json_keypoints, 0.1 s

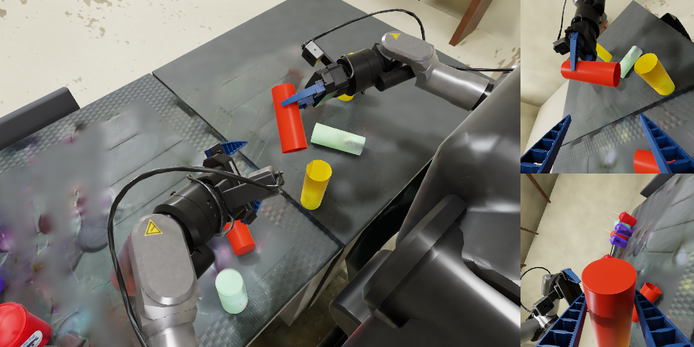R 415 -38 232, 30 95 -10, 41 -22 -88, 52. L 340 125 238, 24 -89 -38, -73 9 -67, 88. Camera 66 363 767, 40 -38 -84, -68 -74 1
{"right": {"points": [379.6, -151.7, 244.4, 400.3, -29.6, 263.9, 429.8, -45.9, 199.8]}, "left": {"points": [311.7, 232.3, 283.4, 300.7, 129.7, 201.6, 380.1, 120.1, 274.5]}}

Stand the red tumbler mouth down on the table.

{"right": {"points": [386.0, -165.1, 212.8, 409.8, -44.2, 209.6, 446.5, -65.4, 173.1]}, "left": {"points": [311.5, 237.9, 285.0, 288.0, 144.7, 195.0, 386.5, 139.5, 239.8]}}
